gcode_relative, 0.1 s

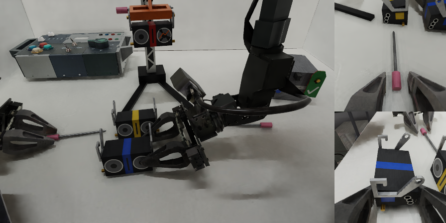R 147 44 29, -18 92 -35, 98 15 -12, 54. L 201 262 14, 21 -87 -44, -97 -23 -2, 29. Camera -108 0 315, 79 2 -61, 1 -100 -2

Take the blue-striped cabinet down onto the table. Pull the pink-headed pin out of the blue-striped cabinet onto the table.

T1 G91 G1 X0.4 Y-0.1 Z-0.3 A0.0 B0.0 C0.0 S18.0
T2 G91 G1 X1.1 Y1.1 Z-0.6 A0.3 B-0.3 C0.3 S29.7
